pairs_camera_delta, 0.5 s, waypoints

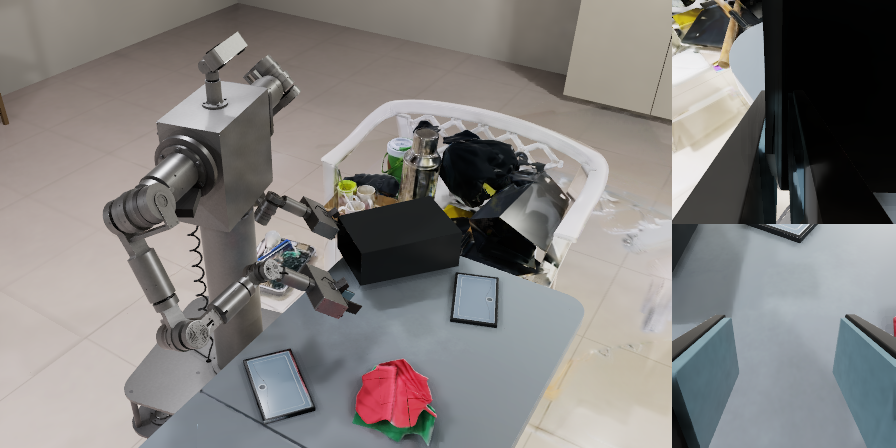R 43 214 1933, 74 35 58, 34 54 -77, 45. L 20 18 2303, 74 34 58, 36 53 -77, 4. Camera 1406, 0 -83 -56

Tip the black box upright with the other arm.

R: position x=-12 y=-42 z=+78 rotation rx=+2.0 ry=-3.3 rz=-8.6 grip=-1 | L: position x=+1 y=+17 z=+11 rotation rx=+0.0 ry=+0.6 rz=-0.1 grip=+15
